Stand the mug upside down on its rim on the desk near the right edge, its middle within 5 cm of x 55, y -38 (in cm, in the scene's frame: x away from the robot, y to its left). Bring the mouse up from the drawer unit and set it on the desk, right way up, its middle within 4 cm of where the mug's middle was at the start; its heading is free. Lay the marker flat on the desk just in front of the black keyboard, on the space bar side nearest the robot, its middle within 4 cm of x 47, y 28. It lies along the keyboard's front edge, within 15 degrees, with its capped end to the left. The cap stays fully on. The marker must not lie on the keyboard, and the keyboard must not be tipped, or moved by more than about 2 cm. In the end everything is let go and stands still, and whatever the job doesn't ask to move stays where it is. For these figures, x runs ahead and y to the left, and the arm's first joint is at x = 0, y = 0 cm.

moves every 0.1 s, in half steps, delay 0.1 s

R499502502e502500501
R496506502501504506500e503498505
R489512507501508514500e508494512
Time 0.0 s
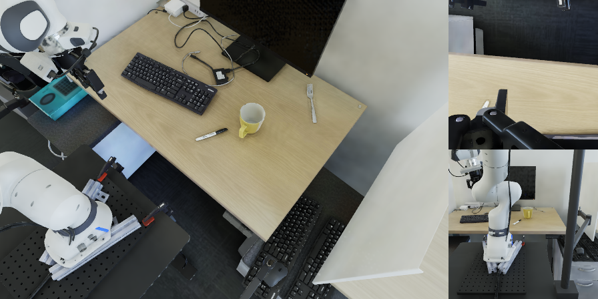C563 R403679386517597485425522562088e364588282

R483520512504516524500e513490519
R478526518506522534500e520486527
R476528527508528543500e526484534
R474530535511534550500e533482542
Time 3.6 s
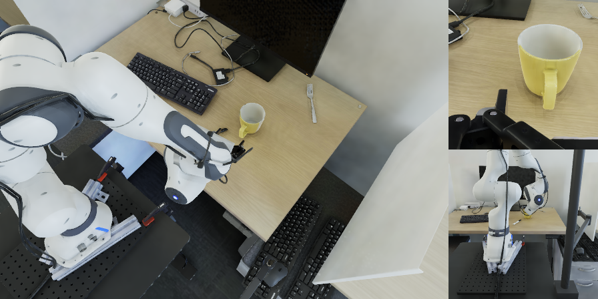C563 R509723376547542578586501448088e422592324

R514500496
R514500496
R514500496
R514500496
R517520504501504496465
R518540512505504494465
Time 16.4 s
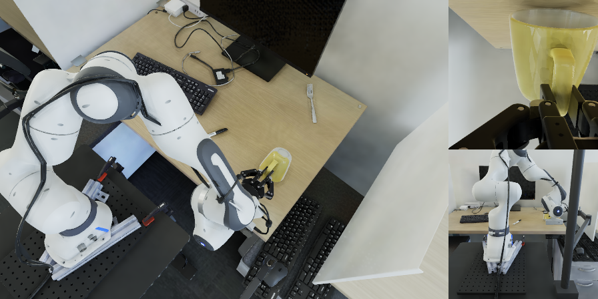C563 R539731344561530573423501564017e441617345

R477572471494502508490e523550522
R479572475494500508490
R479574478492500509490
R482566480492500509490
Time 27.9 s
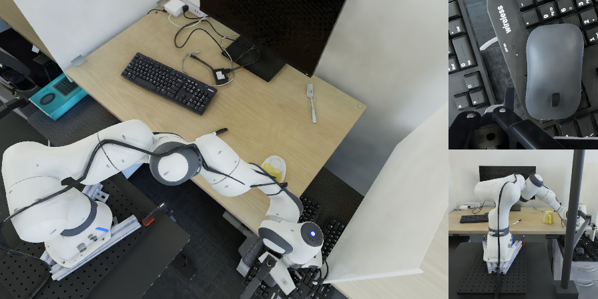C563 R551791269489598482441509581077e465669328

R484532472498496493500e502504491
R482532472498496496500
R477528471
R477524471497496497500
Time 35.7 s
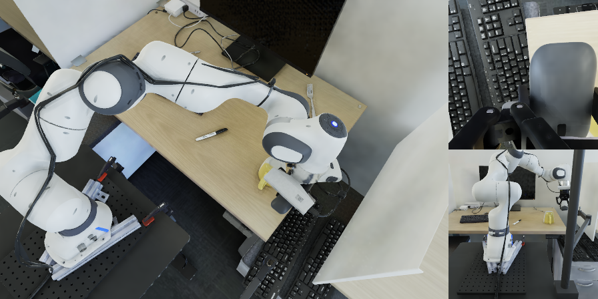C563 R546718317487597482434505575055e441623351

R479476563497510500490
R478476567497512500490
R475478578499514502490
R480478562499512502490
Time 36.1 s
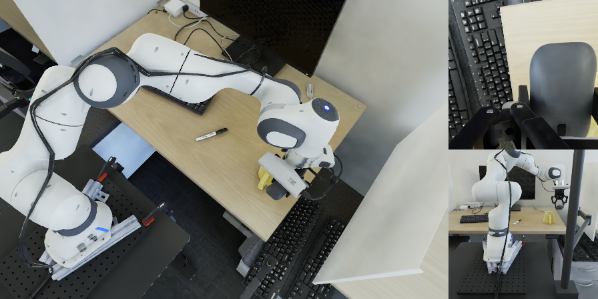C563 R544718327486597482436505577055e438623354

R481478567499512502490
R481480570500512500490
R479480582500514500490
R485482568500512500490
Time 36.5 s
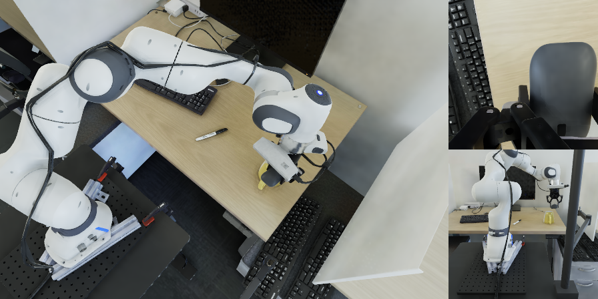C563 R541718337486597482438505579055e434622357

R483482574500512500490
R485482578503512500490
R483482590503514500490
R490482572503512500490
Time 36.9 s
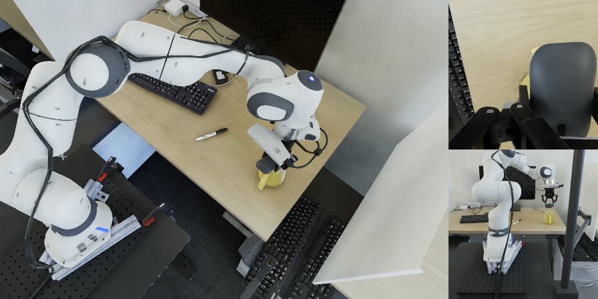C563 R537718348486598484441505581055e431622360

R489482576502512501490
R489482582502512501490
R488482594502514501490
R493482575500512500490
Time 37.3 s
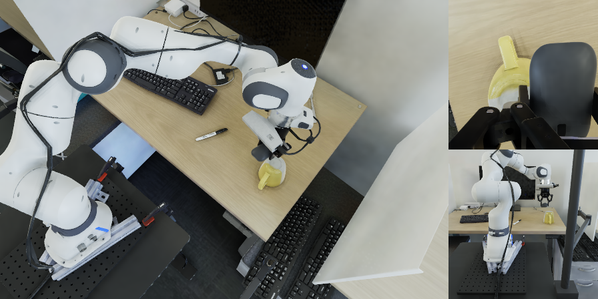C563 R534718360485598486444503583055e428622362

R492482579500512500490
R491484580500512500490
R490486590500512500490
R494488573500510500490
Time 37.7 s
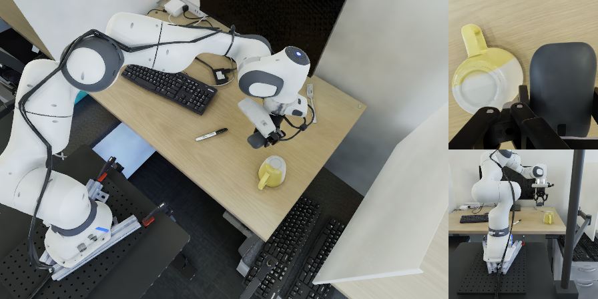C563 R531718373485598488447502585055e426623364

R494496573497510500490
R495506576497512500490
R493516585497512500490
R498514566497510500490
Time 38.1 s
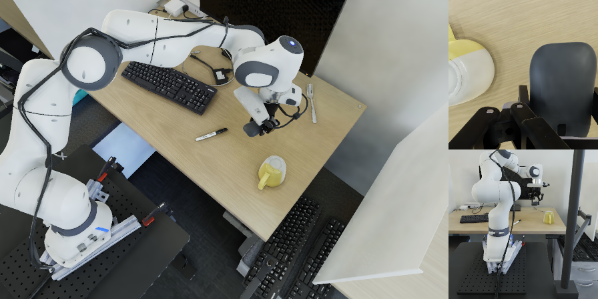C563 R528719383484598491449500586055e425624365

R500530560494510501490
R501544558494510501490
R502556564494510501490
R509546549494508498490
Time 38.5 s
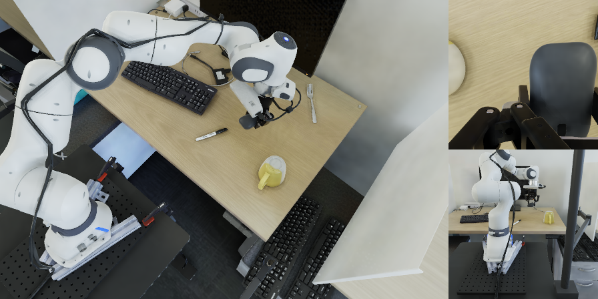C563 R524726393482598492452498588055e425628367

R514558540494506498490
R519568534495506496490
R520582535495506496490
R524566528495506496490
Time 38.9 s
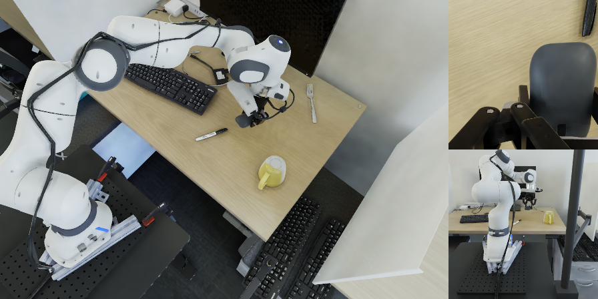C563 R522734398482598492452499588055e425632370

R525568523495504496490
R526564519497504495490
R527562517497504495490
R526558516497504495490
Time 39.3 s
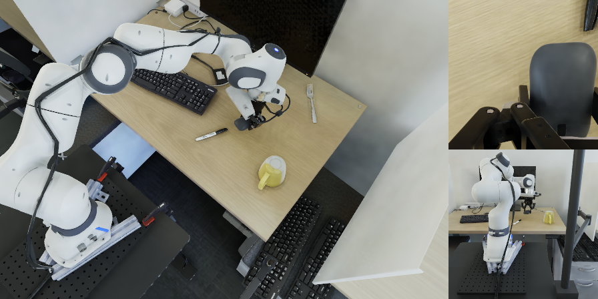C563 R522744400482598491452500588055e426638371

R527548514498504496490
R525540513498504496490
R525532513497506497490
R525528513497506497490
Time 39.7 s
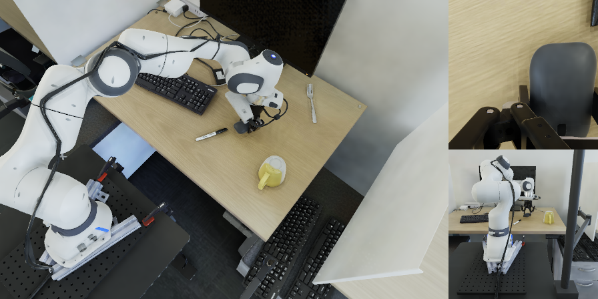C563 R522751401483598490453500588055e427642372

R525526513
R524524512
R524526512
R524524512
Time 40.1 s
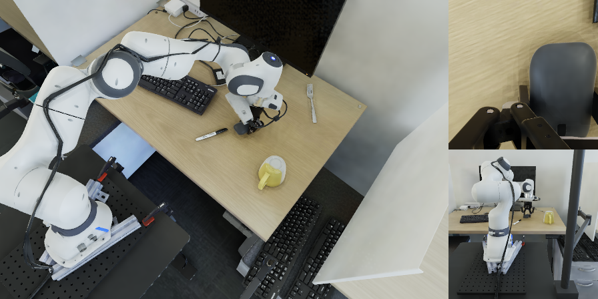C563 R522753401482598490453501588055e428644372

R525518510
R524514509
R524508509
R524506509
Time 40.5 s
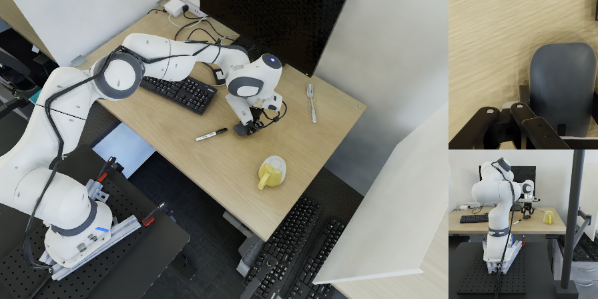C563 R522755401483598490453501588055e428645372

R524506509
R522506508
R522506508
R522506508
R522506508
R522506508
R522506508
R521506507
R515504504
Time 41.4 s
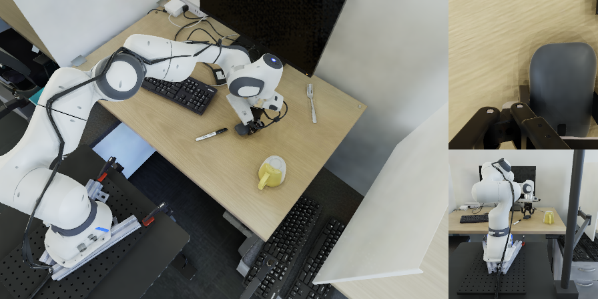C563 R524755402483598490455501589055e430646372

R507502504
hold
hold
R496500502
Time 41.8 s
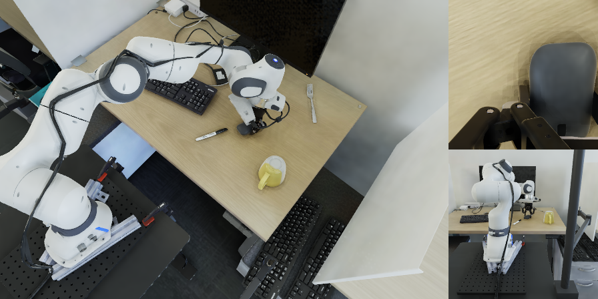C563 R526755402484598491455501589055e431647372

R496500499
R496500499
R495500496
R495500496
R495500496
R495500496
R495500496
R495500496
R495498496499498502519
R495498496499498502519
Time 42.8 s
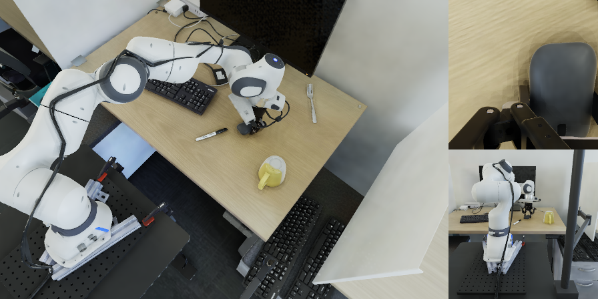C563 R526756403484598491455501589055e431647372

R495476496499498502519
R495454496499498502513
R484418492500500500500
R468386489
